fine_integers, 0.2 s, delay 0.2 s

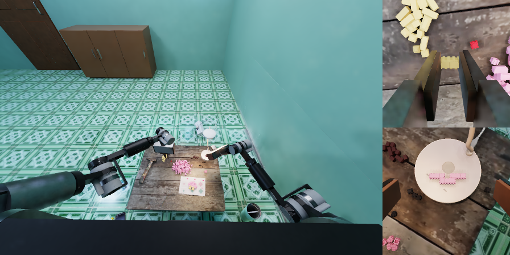R 660 -146 103, 45 26 -86, 50 -86 0, 74. L 653 190 62, 0 0 -100, -10 -99 0, 13. Base. Camera 133 0 940, 69 1 -73, 1 -100 0
65999,-14600,10293,-27976,-7541,-7802,7359,65332,18998,6231,31371,-1623,0,1284,0,0,0

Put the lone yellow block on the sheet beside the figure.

66004,-14584,10320,-27963,-7536,-7805,7395,62245,16784,5741,31460,-3018,-82,854,1,0,1
